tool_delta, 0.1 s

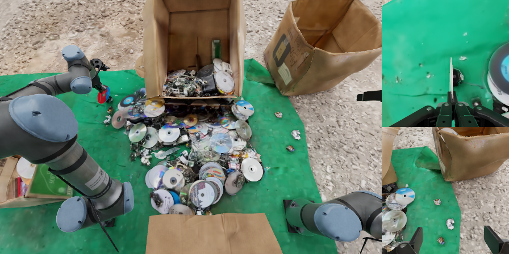R 575 459 299, 0 87 49, 100 1 -2, 88. L -544 801 585, -14 98 10, 92 17 -36, 3. Camera 895, -1 92 40, 100 2 0

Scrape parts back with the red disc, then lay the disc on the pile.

L500562486500500500497
